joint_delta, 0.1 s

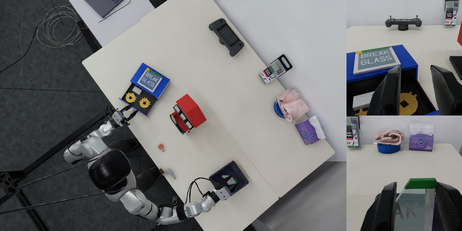R joints -22 -46 -23 9 37 26 19, 390 -338 174, 99 3 -13, 2 -100 -3, 33. L joints 34 18 4 -47 -18 3 4, 226 202 141, 100 1 -2, 1 -100 0, 27. Camera 229 -99 1504, 9 12 -99, 80 -60 0

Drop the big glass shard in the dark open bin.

R508504501514485473506487 L500500500500500500500501
